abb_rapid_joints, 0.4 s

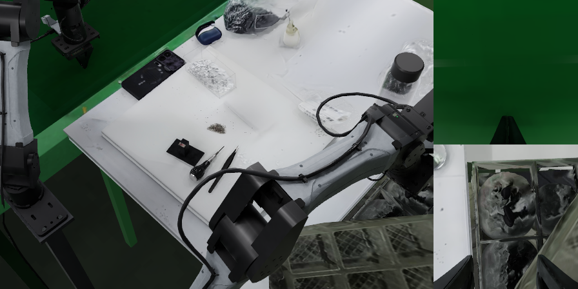R joints -8 118 110 -52 1 -8, 508 -303 162, 48 -8 -87, -2 -100 8, 50. L joints 39 128 91 -55 0 -51, 312 487 -20, -3 -3 -100, 100 1 -3, 1. Camera -75 -420 960, 39 41 -82, 72 -69 0
T_ROB_R: MoveAbsJ [-8.2,118.0,109.7,-52.5,0.6,-8.1], vmax, fine, tool0;
T_ROB_R: g_MoveTo 49.9;
T_ROB_L: MoveAbsJ [39.2,128.3,90.9,-55.0,0.4,-50.8], vmax, fine, tool0;
T_ROB_L: g_MoveTo 0.9;

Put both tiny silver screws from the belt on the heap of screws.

T_ROB_R: g_MoveTo 50.0;
T_ROB_L: MoveAbsJ [39.3,126.9,91.7,-55.4,0.5,-50.8], vmax, fine, tool0;
T_ROB_L: g_MoveTo 0.0;
